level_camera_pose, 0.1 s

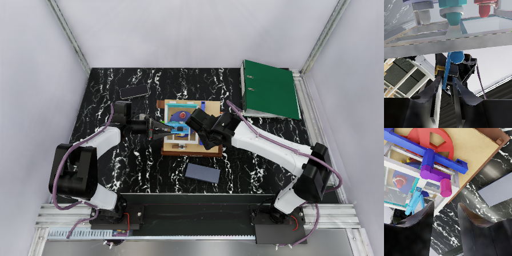R 39 771 426, 4 82 57, 45 49 -74, 34. L -88 775 452, 94 29 15, 9 -67 73, 17. Camera 968, -1 86 51, 100 1 0
R510693356504582557545549426034 L478694363594529515509433573017

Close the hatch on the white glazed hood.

L479697361594531517518417552017
